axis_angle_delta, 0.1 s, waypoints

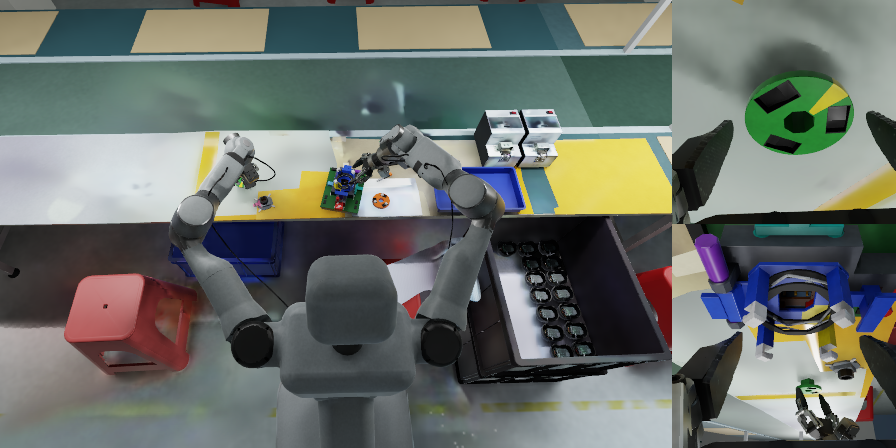R 663 -49 119, 15 59 -79, -97 23 -1, 77. L 712 388 33, 32 21 -93, -55 83 0, 83. Camera -160 26 1257, 47 -1 -88, -2 -100 0

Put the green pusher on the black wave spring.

right position: 0.0 0.0 0.0; rotation: 0.58 0.35 0.74 0.7; gripper: 7.7
left position: -0.1 0.0 0.0; rotation: 0.31 0.72 -0.62 0.1; gripper: 5.4
